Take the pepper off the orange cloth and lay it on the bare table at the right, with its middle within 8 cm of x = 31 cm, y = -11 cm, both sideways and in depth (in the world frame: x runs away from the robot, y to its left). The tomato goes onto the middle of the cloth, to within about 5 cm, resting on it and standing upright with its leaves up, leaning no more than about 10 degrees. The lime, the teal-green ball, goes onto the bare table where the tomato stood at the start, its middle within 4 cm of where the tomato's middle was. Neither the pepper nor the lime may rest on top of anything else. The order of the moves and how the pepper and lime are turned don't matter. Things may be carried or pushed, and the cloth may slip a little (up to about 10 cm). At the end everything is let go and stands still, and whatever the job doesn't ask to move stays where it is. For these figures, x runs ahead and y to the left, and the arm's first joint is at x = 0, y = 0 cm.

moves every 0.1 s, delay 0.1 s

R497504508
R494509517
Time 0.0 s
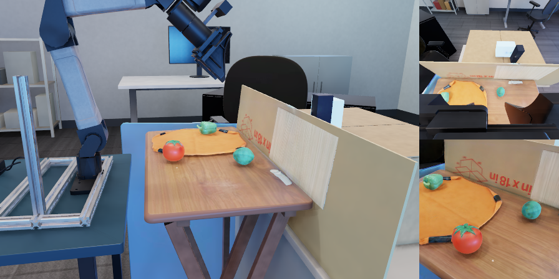C516 R505525478572568514521499402074

R489515528500500502500
R486524534499502504500
R486529531499504506500
R486531530498506507500
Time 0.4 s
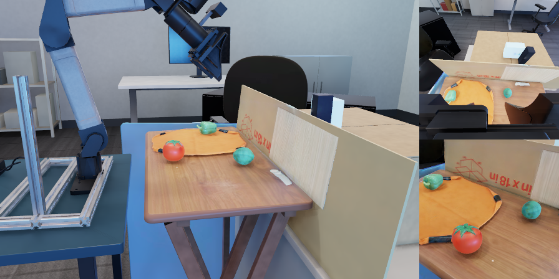C516 R502527490571568519526499404074

R487532528498507507500
R488534531498507507500
R493533519497507507500
R493536520496508508500
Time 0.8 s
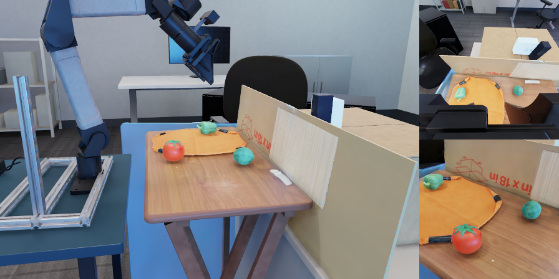C516 R497531501570569519526500404074

R492536523496508508500
R489538530496506508500
R491534522496505507500
R493534520496506507500
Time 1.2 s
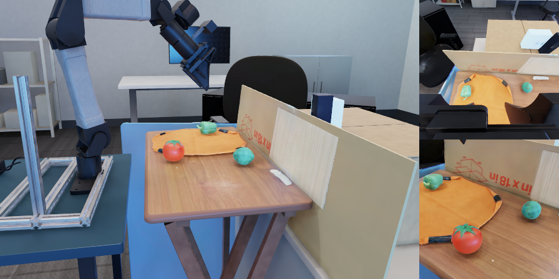C516 R493536511567573518525501403074

R493534522496507507500
R490539530496506507500
R492532524496504506500
R495529523497505505500
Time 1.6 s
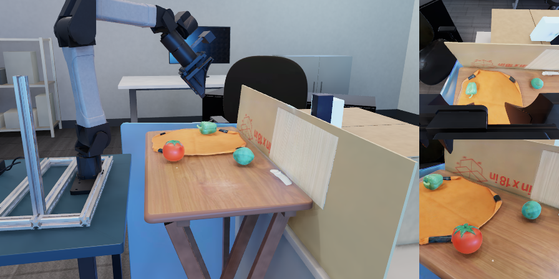C516 R490544519563576515524500403074

R497528525498505504500
R497532531497505503500
R497527526498504503500
R499525522498504502500
